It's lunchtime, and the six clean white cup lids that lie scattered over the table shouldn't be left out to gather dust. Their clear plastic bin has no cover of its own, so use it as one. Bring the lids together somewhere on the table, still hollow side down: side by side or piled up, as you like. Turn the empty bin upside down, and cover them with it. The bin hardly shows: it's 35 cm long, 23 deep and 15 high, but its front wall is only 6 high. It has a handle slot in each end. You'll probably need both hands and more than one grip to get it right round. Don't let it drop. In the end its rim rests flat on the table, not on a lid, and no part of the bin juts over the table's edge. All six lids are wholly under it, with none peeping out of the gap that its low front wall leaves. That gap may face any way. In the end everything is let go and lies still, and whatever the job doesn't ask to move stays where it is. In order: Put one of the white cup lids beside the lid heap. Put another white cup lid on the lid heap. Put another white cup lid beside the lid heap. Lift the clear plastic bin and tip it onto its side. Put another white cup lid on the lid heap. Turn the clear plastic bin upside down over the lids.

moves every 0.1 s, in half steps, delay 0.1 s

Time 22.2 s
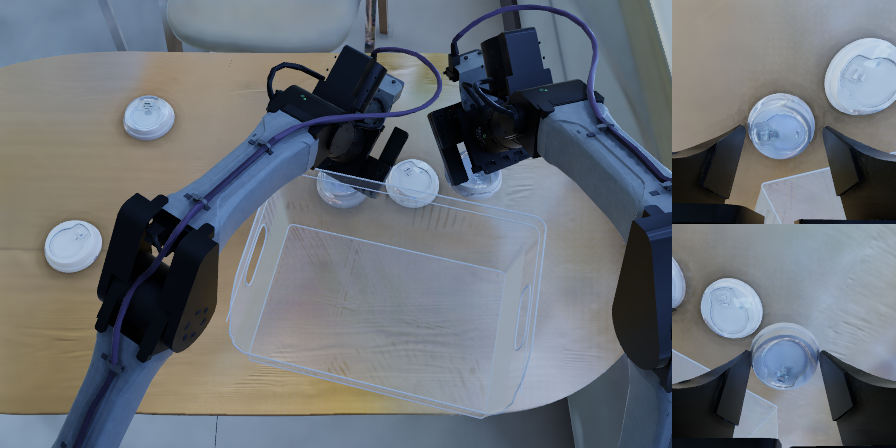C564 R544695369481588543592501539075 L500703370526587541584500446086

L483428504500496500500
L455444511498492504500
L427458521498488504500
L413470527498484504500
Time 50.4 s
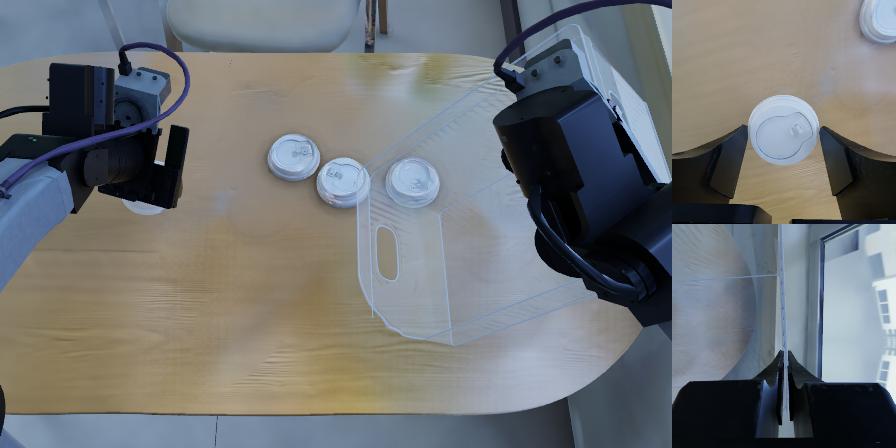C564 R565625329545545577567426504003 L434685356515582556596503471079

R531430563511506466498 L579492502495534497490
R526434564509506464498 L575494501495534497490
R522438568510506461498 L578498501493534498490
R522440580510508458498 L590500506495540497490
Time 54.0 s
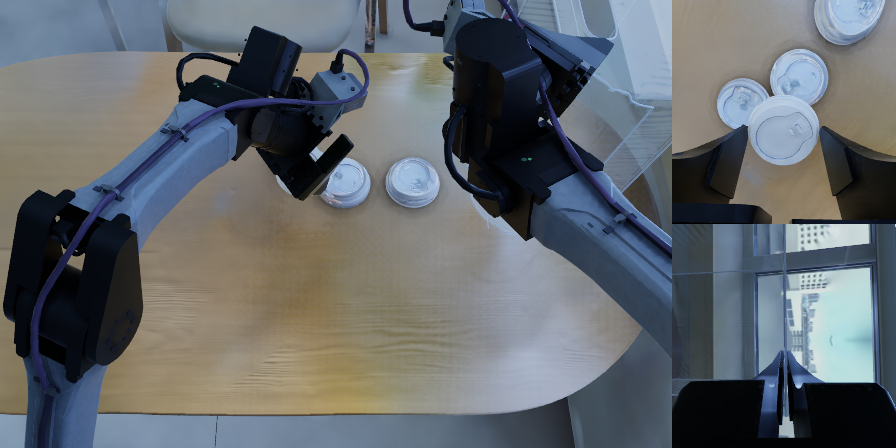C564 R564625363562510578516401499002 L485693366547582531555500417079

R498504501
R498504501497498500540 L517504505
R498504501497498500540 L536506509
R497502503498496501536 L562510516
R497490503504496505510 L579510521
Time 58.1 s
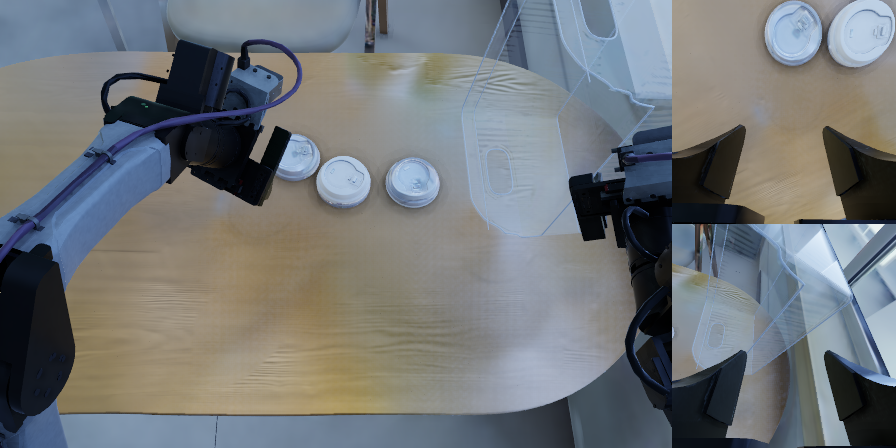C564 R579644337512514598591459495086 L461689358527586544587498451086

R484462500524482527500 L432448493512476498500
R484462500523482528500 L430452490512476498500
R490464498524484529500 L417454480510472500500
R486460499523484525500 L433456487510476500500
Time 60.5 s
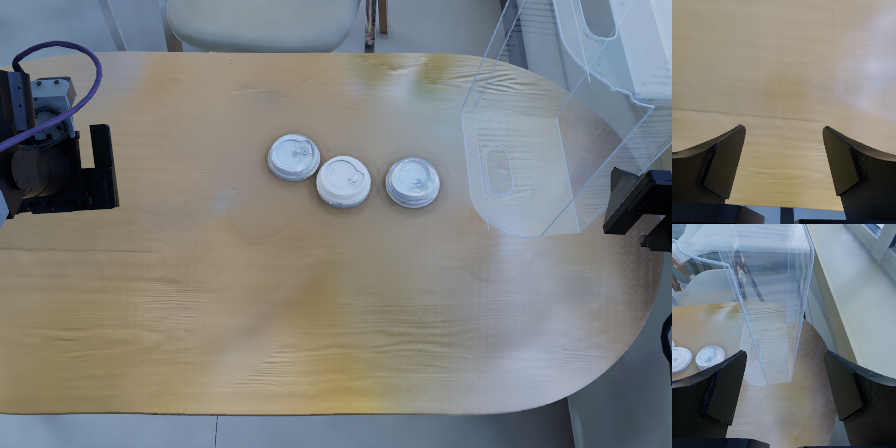C564 R585649338502510599600508497086 L411683348497585553600500506086

R488462504517492502500 L496470493507498502500
R488468504514494501500 L496470493507498502500
R493474504511496501500 L496470493507498502500
R496482501507498499500 L496474493
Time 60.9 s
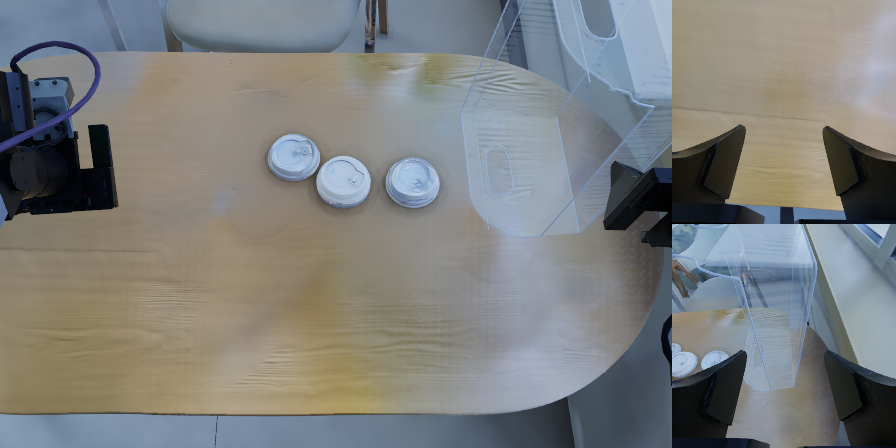C564 R584646339500505600600509500086 L411682348497584554600500507086

R497492500 L498486494
R497496500 L498500494
L498508494
L499506496
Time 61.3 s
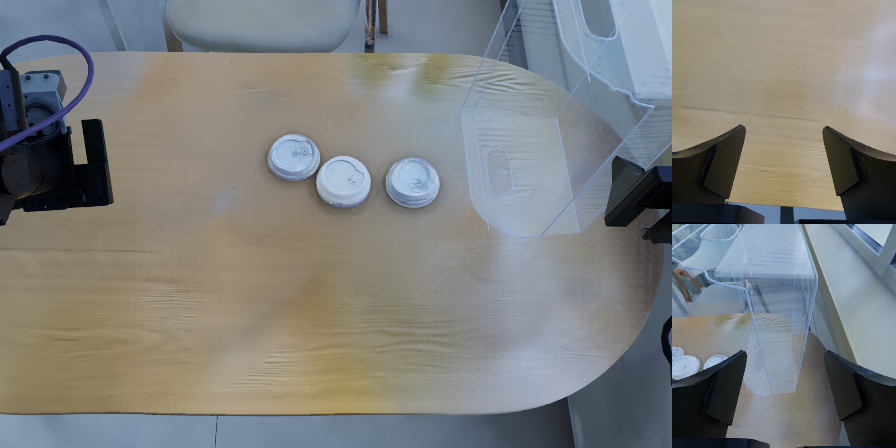C564 R583645339499502600600509501086 L411679348496582557600500507086

L501506494
L502506496
L502506496
L502506496
L500504497
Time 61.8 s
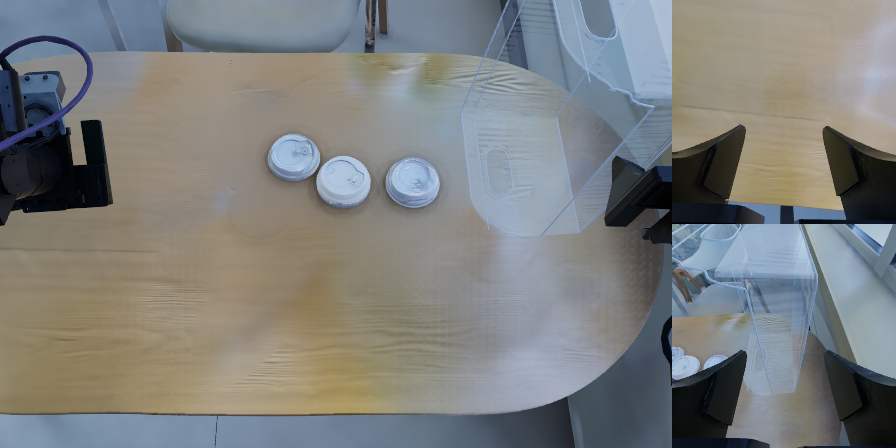C564 R583645339499502600600509501086 L410679348495583556600500508086

L502504499
hold
hold
hold
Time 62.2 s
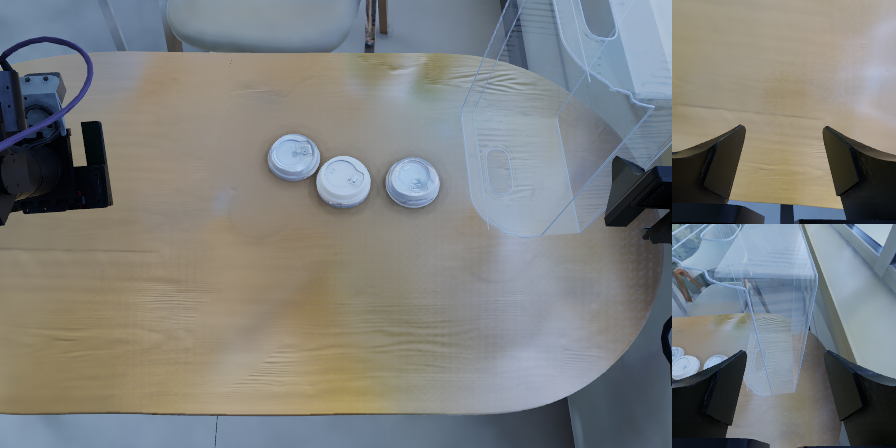C564 R583645339499502600600509501086 L410679347495583556600500508086

R500502513
R499502527
R498502548500498500500
R498492561
R501472561507500499500
R499458547513500497500
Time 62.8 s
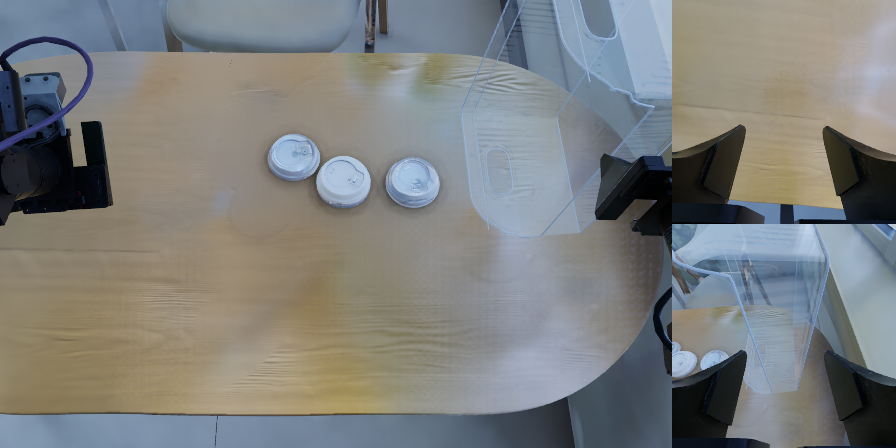C564 R583650344498509600600510501086 L410679347495583556600500508086

R502458540513502497500
R502466537512502498500
R503470539509502498500
R503472536509502498500
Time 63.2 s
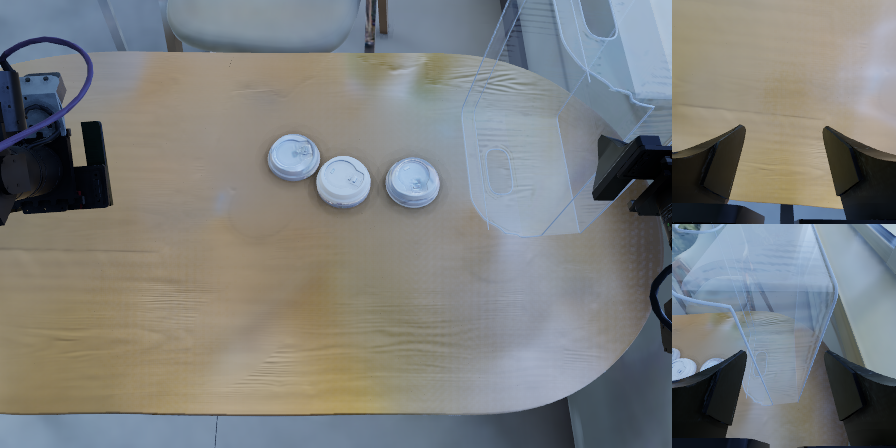C564 R583649350497507600600510502086 L410679347495583556600500508086

R502472532509502498500
R502472532509502498500
R502474532509502498500
R502474532509502498500
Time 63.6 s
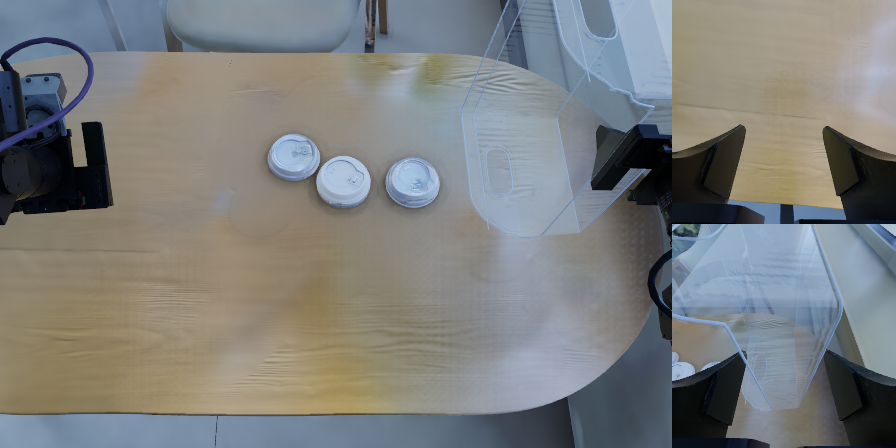C564 R583648352497507600600509502086 L410679347496583555600500508086

R502476524509502498500
R504474520509502498500
R504474517509502498500
R504476517509502498500
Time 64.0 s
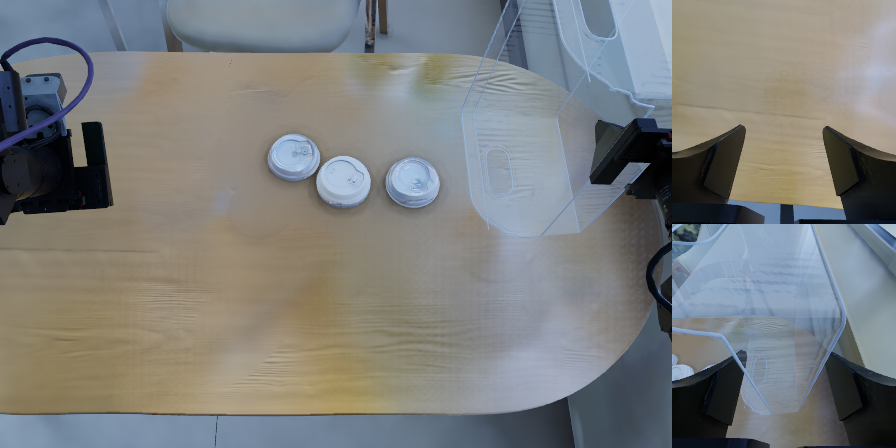C564 R583648354497506600600509502086 L410679347496583555600500508086

R504476517507502499500
R503478516507502499500
R503482513507502499460
R501488507504502499460
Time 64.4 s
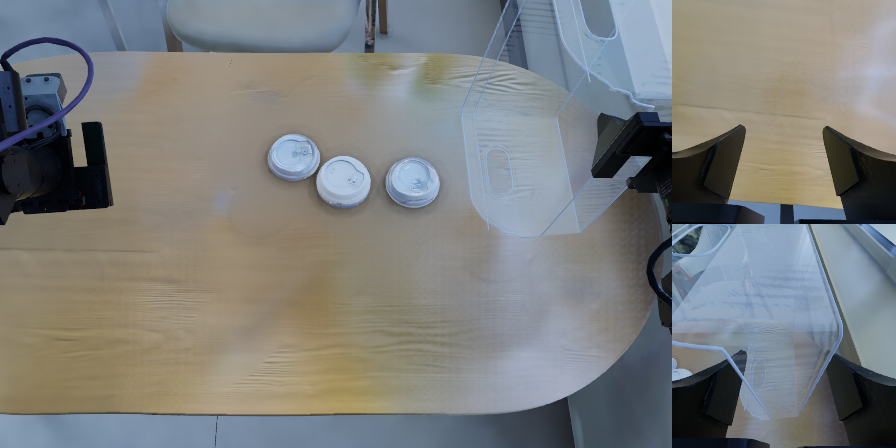C564 R583646355497504600600509502079 L410679347496583555600500508086

R501494504502500499460
R500496503500500500460
R500496503500500500460
R500496500500500500460
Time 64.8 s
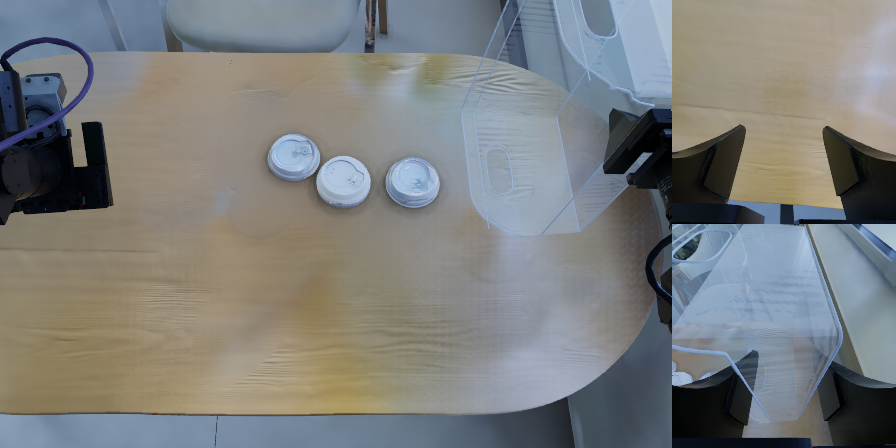C564 R583646356498503600600509502061 L410679347496583555600500508086

hold
hold
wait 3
R489492499502500493490
R480486498501500486490
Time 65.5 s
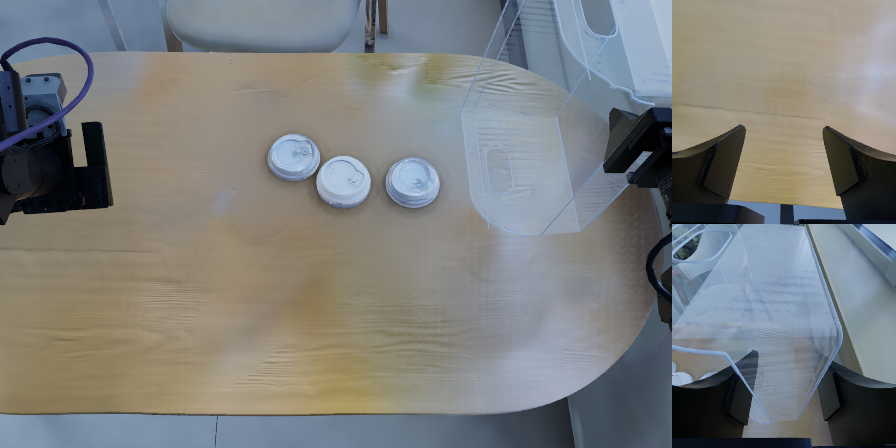C564 R583645356498504600600509502061 L410679347496583555600500508086

R455476498501500473490
R437464495501500460490
R424462492502500452490
R423464488501500448490
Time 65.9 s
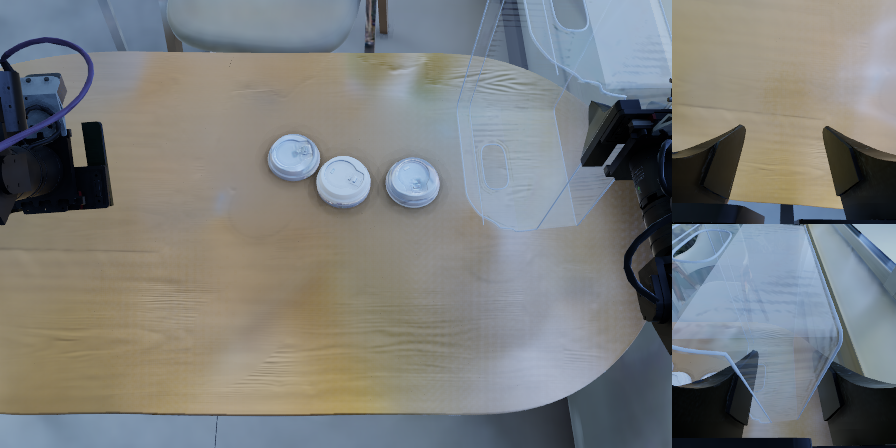C564 R574642357498504600600499502060 L410679347496583555600500508086

R447474489500502456490
R450480489500504456490
R447482489502506455490
R452484492501508458490
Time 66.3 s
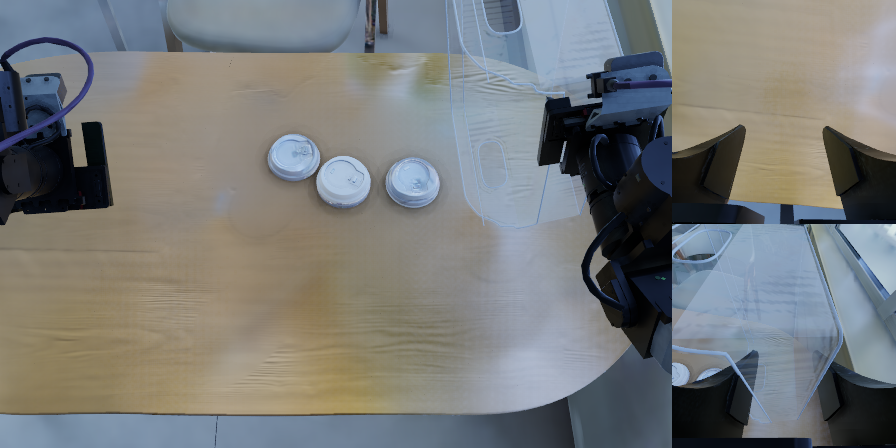C564 R561638356495503600598479506060 L410679347496583555600500508086

R448488496502508455490
R446492500502510455490
R450492502503510456490
R449498500503510456490
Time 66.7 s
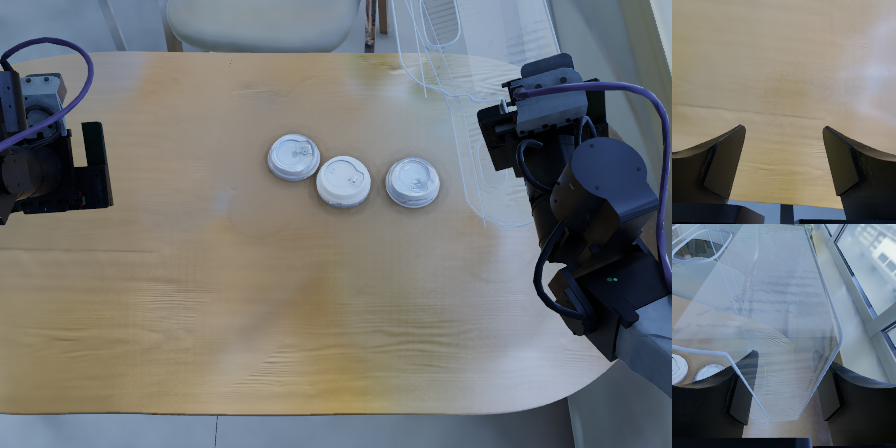C564 R547636355494504600592461507060 L410679347496583555600500508086

R447502502503510456490
R448502503503512456490
R446506503505512455490
R446512503506512457490
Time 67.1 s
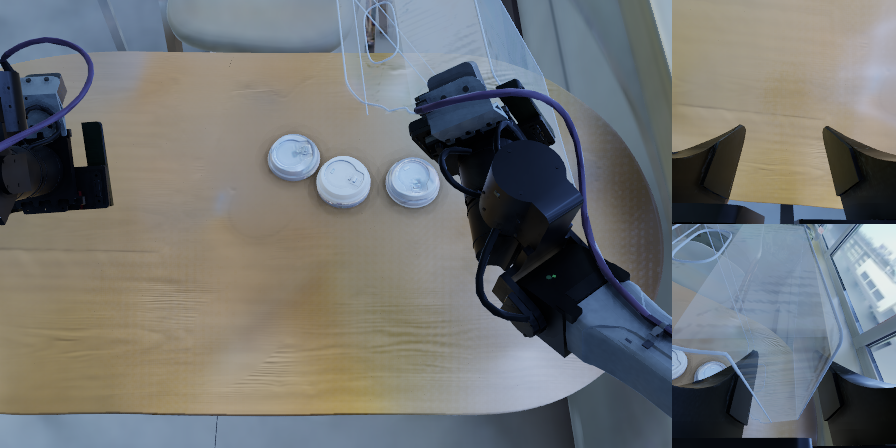C564 R533636355493505600583444508060 L410679347496583555600500508086

R447512502506512457490
R448516503506512459490
R448518503506512459490
R448520503506510459490
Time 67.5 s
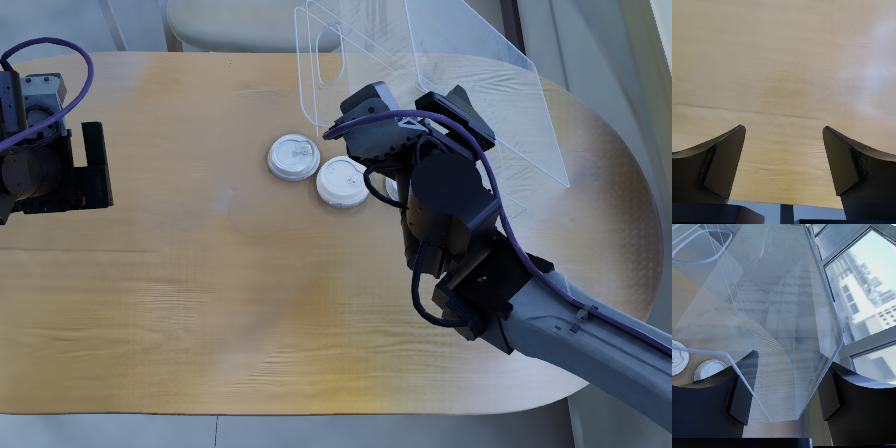C564 R520640355494505600570429508060 L410679347496583555600500508086

R447526502506510459490
R446530503507510461490
R446532503507510461490
R447536502508510462490
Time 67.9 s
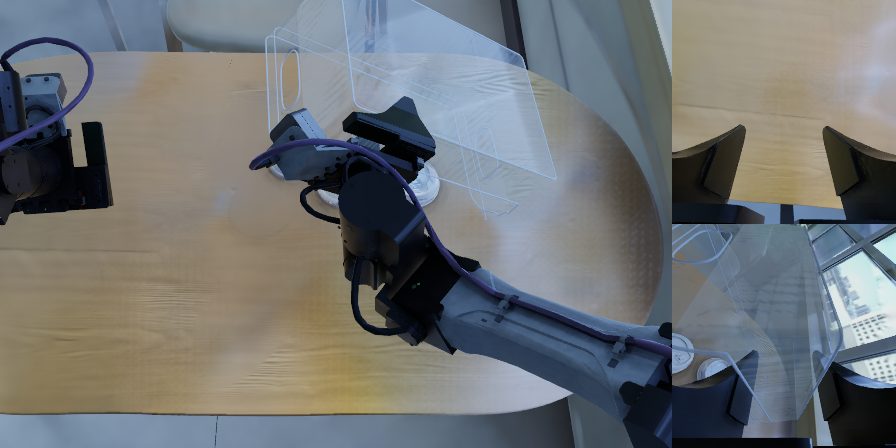C564 R507646355495505600555417508060 L410679347496583555600500508086

R447538502507508464490
R450540502507508464490
R471524503505508475490
R473528501507508477490
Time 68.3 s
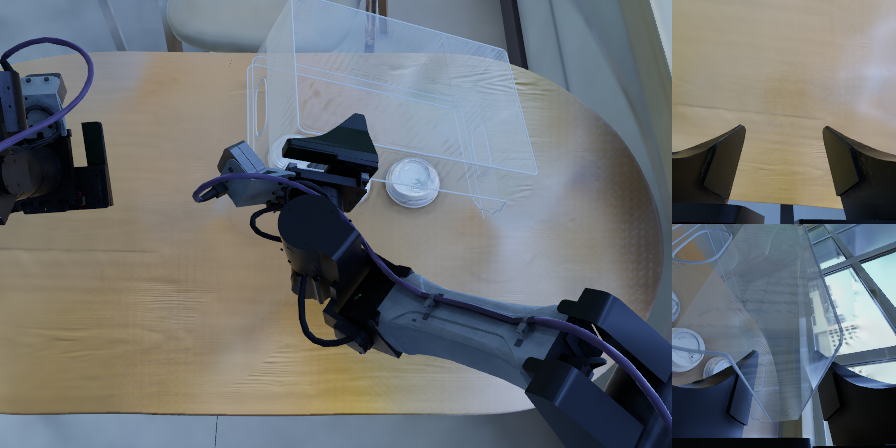C564 R496655355496506600537407507060 L410679347496583555600500508086

R468534502508508475490
R456546503507506471490
R467534498505504475490
R470538498505502475490
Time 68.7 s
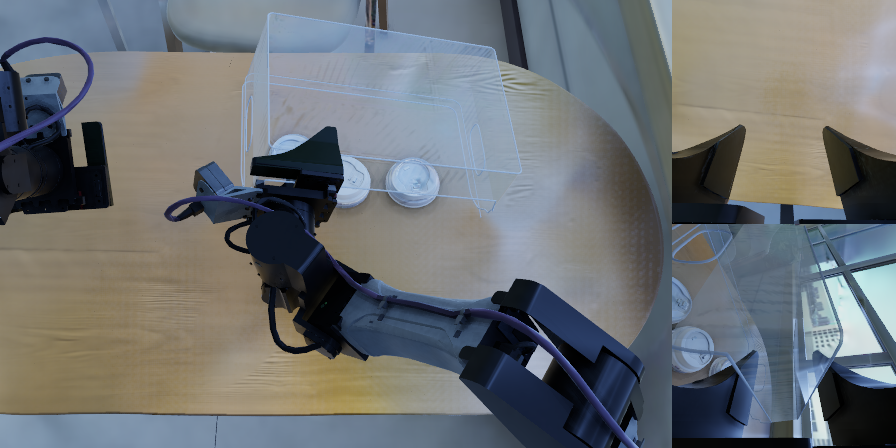C564 R487664355497505600521402506060 L410679347496583555600500508086

R469542500507504477490
R463550502507504474490
R463558499506502472490
R469556497504502473490
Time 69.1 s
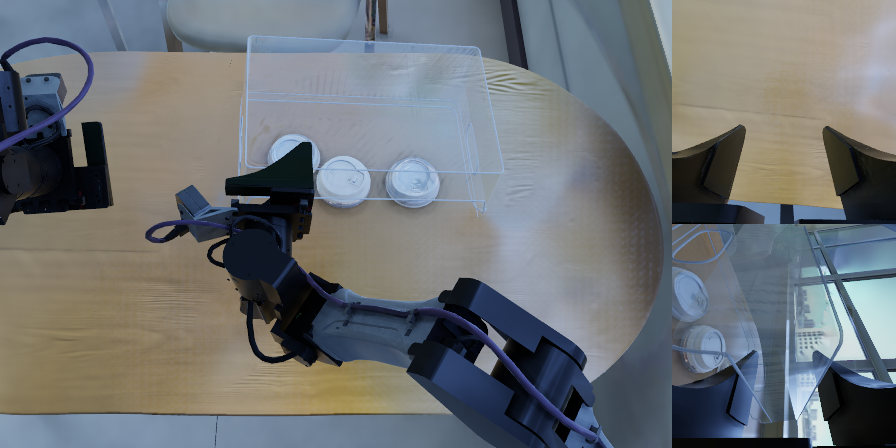C564 R482671355499505600510401505060 L410679347496583555600500508086

R479542499505502481490
R486530499504502486490
R494514499505502493490
R499512498503500495490
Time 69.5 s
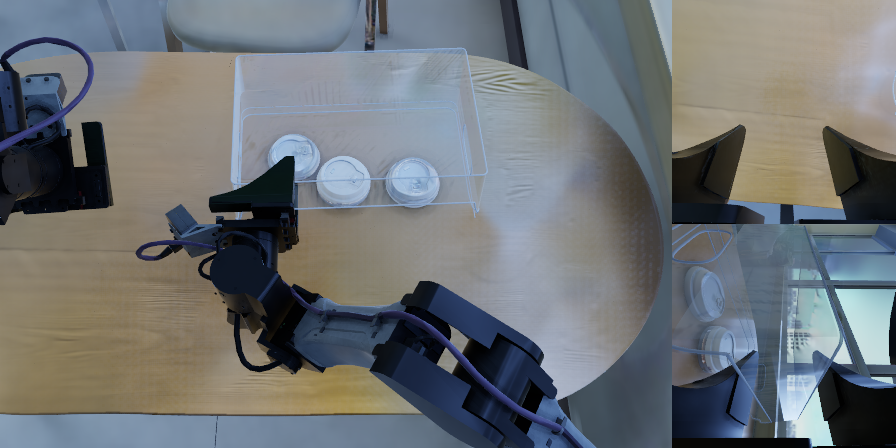C564 R478678355500503600501400503060 L410679347496583555600500508086

R499510498502498493490
R499508498501498494490
R499508498501498494490
R499508498501498494490
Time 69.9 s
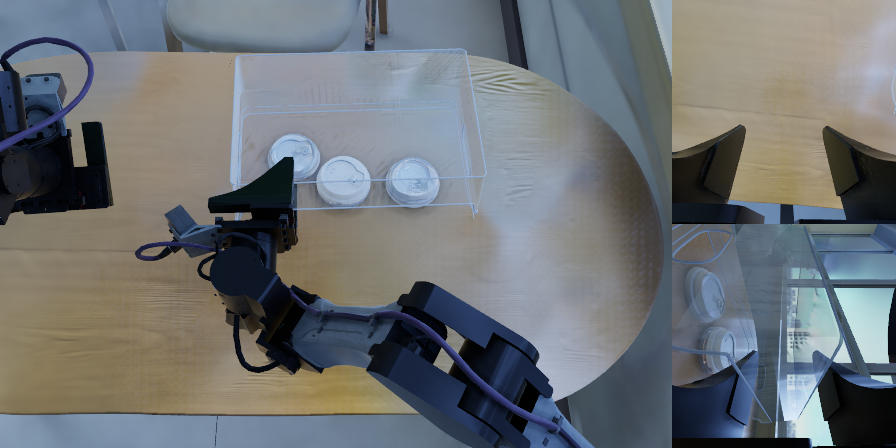C564 R478678355500503600501400503060 L410679347496583555600500508086

R499508498501498494528
R499508498501498494528
R500508497499498496525
R502514499
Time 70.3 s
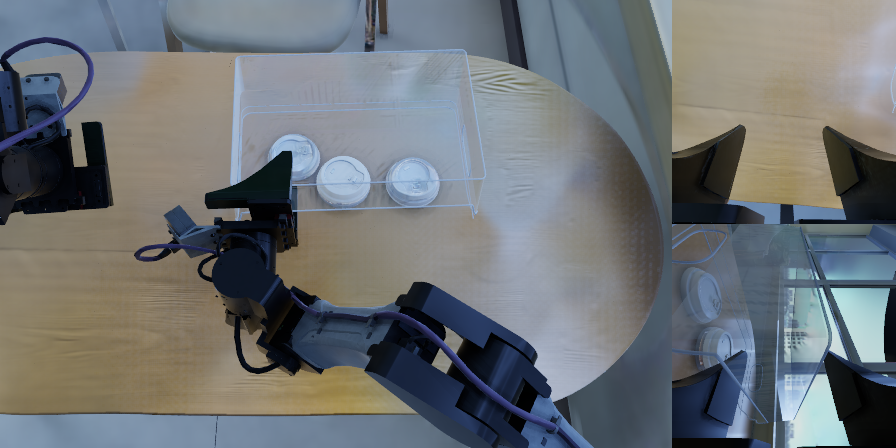C564 R478677355500501600500400501086 L410679347496583555600500508086

R502518499
R502518499
R503518500
R502518499
R502518499
R503516485
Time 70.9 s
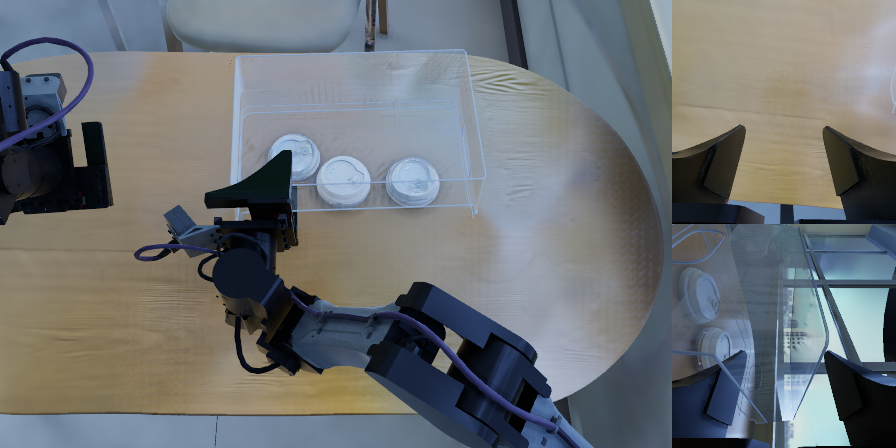C564 R478677355500501600500400501087 L410679347496583555600500508086

R503514469
R503510446
R502494436
R505478437504504505500
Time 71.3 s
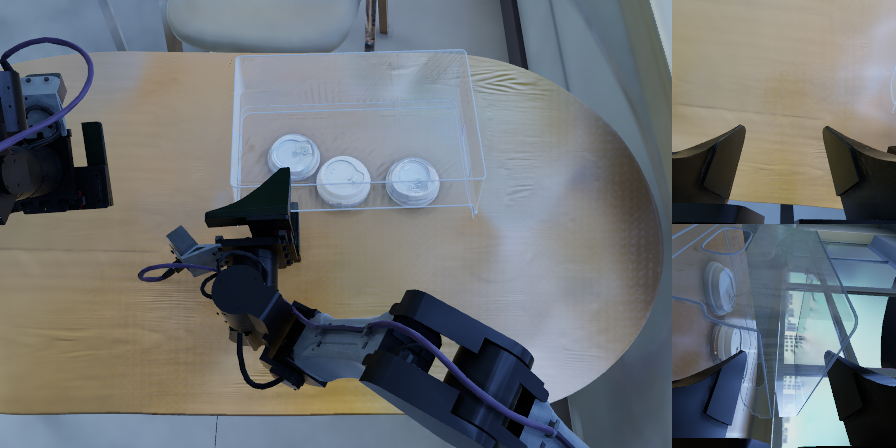C564 R478683348498504600495400504087 L410679347496583555600500508086

R507468455504504507500
R507460464505504509500
R508454468507504512500
R509450470507506512500
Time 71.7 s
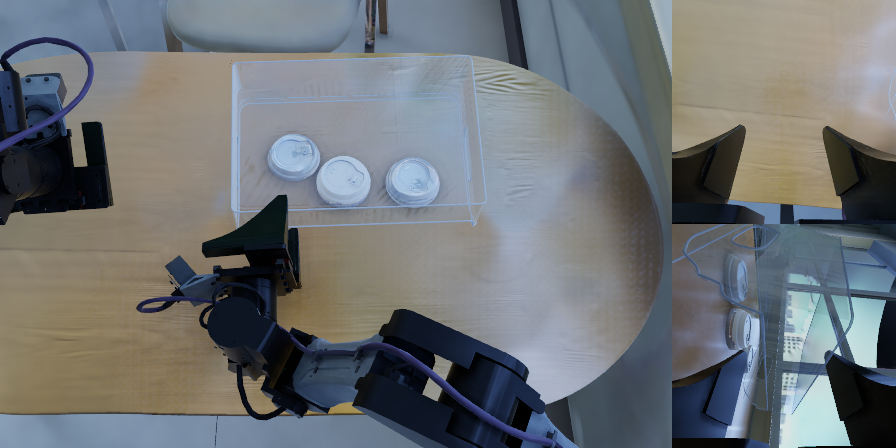C564 R477686342497505600492400505087 L410679347496583555600500508086

R510450471507506515500
R511450476506506513500
R512450477506506513500
R512448480507506515500
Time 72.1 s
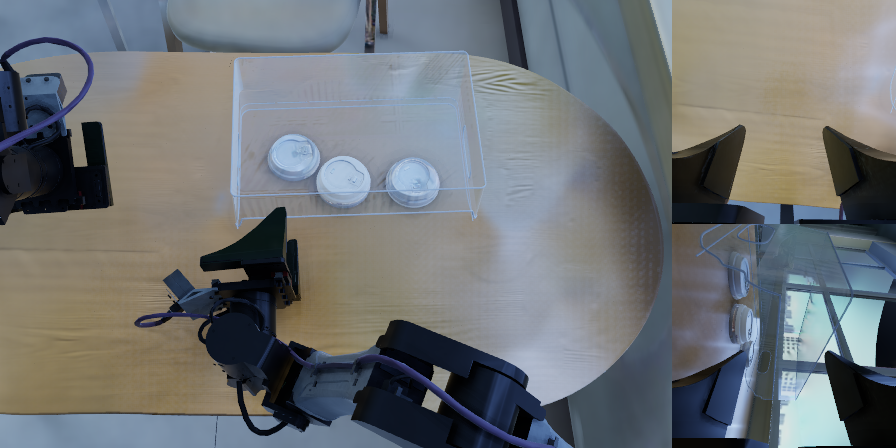C564 R477686338497505600491401505087 L410679347495583555600500508086

R512446480507506515500
R511444486508506516500
R511444491508508516500
R510444497508508516500
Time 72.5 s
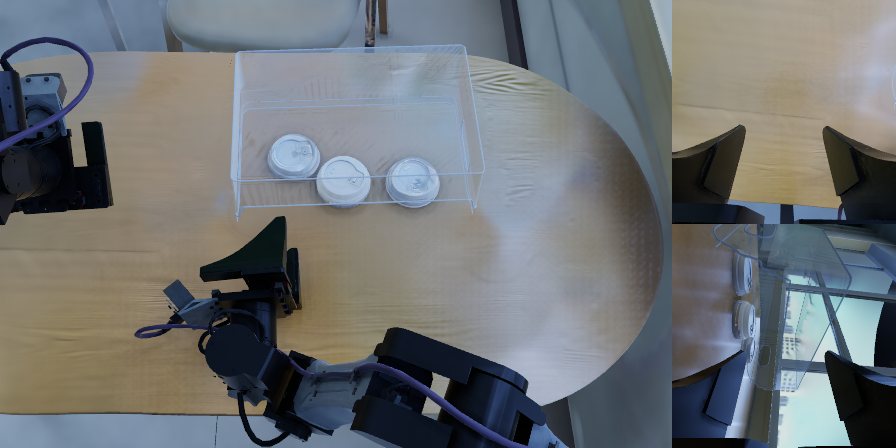C564 R477686336496505600490401505087 L410679347495583555600500508086

R512444498507508515500
R509446498507506515500
R509446498507506515500
R507452499506504513500
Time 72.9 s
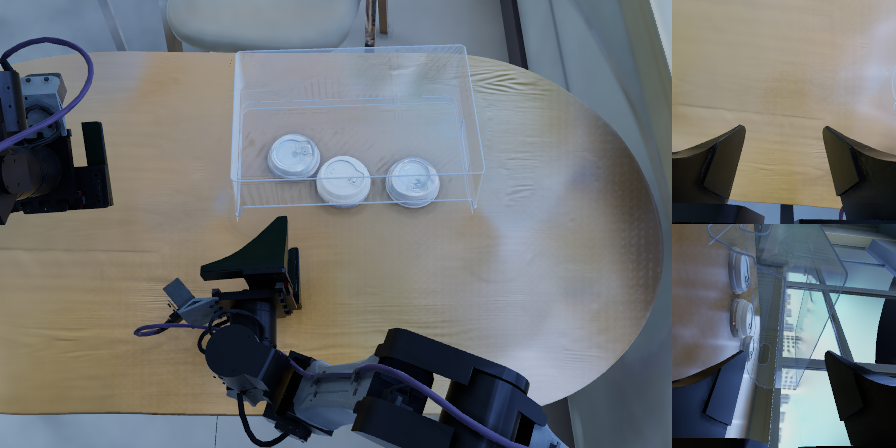C564 R477684335498504600493400504087 L410679347495583555600500508086

R504468499505502509500
R503488500
R502504499
R502508499
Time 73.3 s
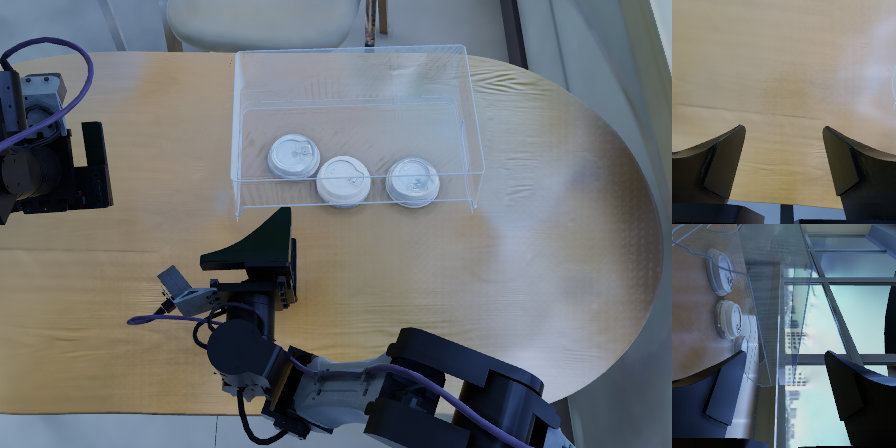C564 R478678335499501600500400501087 L410679347495583555600500508086

R500508500
R498506501
R498506501
R498506501
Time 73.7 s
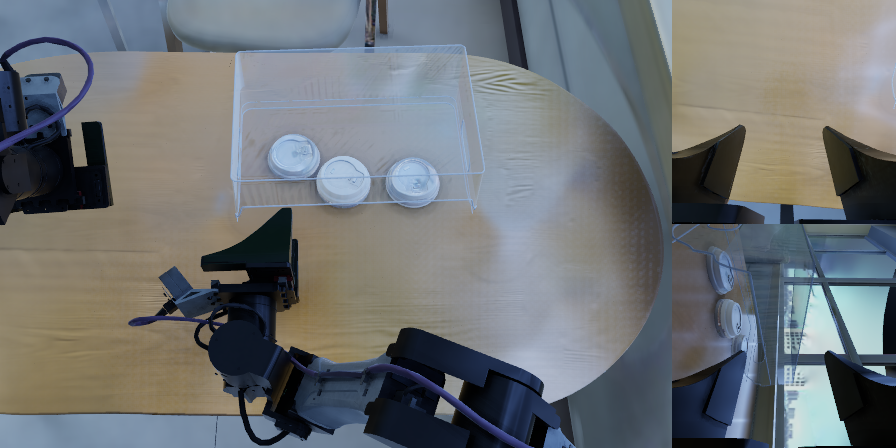C564 R478678335499501600499400501087 L410679347495583555600500508086

R498506501
R498506501
R498506501
R498506501
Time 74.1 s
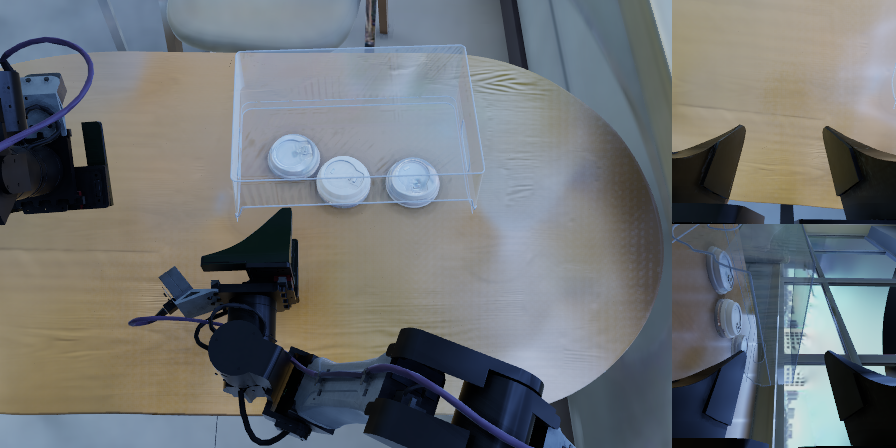C564 R478678335499501600499400501087 L410679347495583555600500508086

R498506501
R498504501
R500506500
R500506500
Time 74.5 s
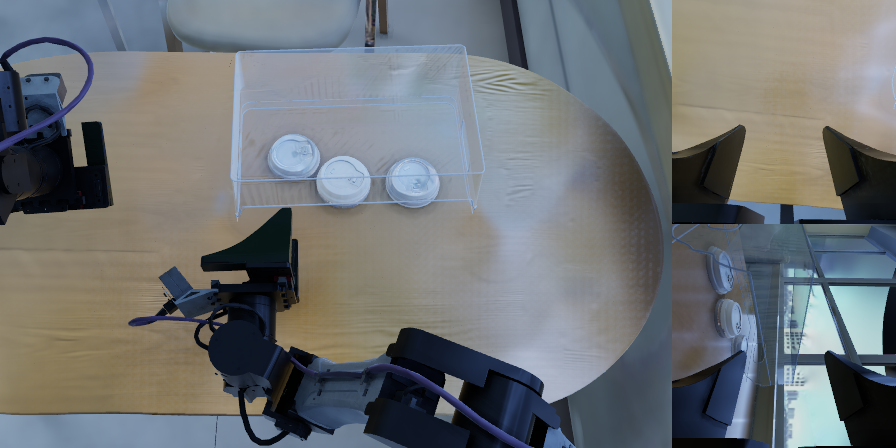C564 R478678335499501600499400501087 L410679347495583555600500508086

R500504500
R500504500
R500504500
R500504500
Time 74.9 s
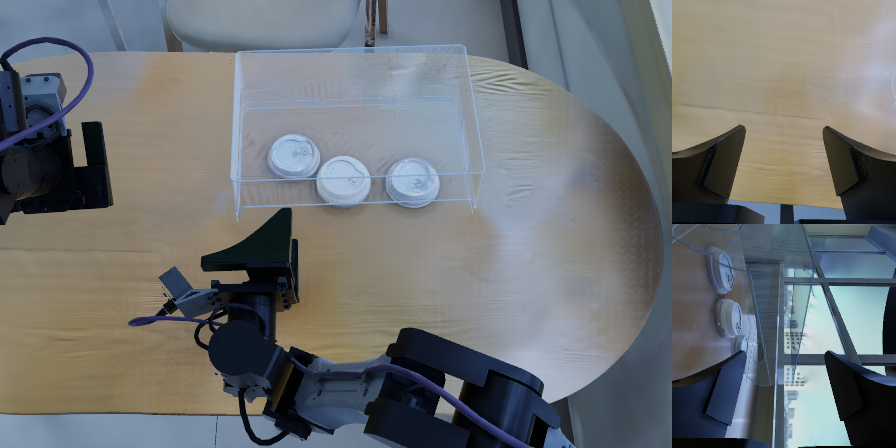C564 R478678335499501600499400501087 L410679347495583555600500508086

R500504500
R500504500
R500504500
R500504500
R500504500
R500504500
R500504500
R500504500
R500504500
done
